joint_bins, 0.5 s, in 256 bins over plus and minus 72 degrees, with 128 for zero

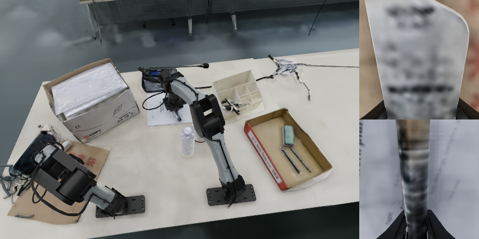R joints 24 138 117 -66 1 9, 438 -33 29, 6 2 -100, 27 -96 0, 19. L joints 51 91 49 -46 0 -8, 160 428 23, 2 2 -100, 86 -52 0, 47. Camera -136 -23 942, 49 -3 -87, -10 -100 -2

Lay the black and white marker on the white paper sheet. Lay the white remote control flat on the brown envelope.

128 128 128 128 128 128 0 128 128 128 128 128 128 9
